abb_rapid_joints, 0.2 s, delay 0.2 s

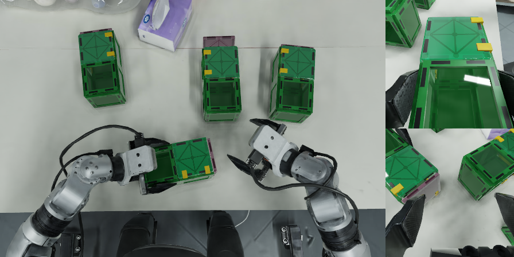R joints -22 -55 -2 -31 35 54 46, 284 -117 120, 46 68 -57, 85 -51 8, 81. L joints -19 47 -15 -31 -26 40 -49, 233 35 79, 19 -84 -51, -97 -23 0, 82. Camera 123 -20 860, 24 1 -97, 4 -100 0
T_ROB_R: MoveAbsJ [-21.7,-55.1,-1.8,-31.0,35.2,53.7,45.9], vmax, fine, tool0;
T_ROB_R: g_MoveTo 80.8;
T_ROB_L: MoveAbsJ [-18.5,47.3,-15.5,-30.7,-25.6,40.0,-48.7], vmax, fine, tool0;
T_ROB_L: g_MoveTo 81.7;

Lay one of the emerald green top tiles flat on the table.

T_ROB_R: MoveAbsJ [-54.9,-58.8,28.1,-23.8,29.2,55.1,65.0], vmax, fine, tool0;
T_ROB_R: g_MoveTo 79.7;
T_ROB_L: MoveAbsJ [-15.6,46.5,-15.4,-27.2,-24.7,36.0,-48.4], vmax, fine, tool0;
T_ROB_L: g_MoveTo 66.1;
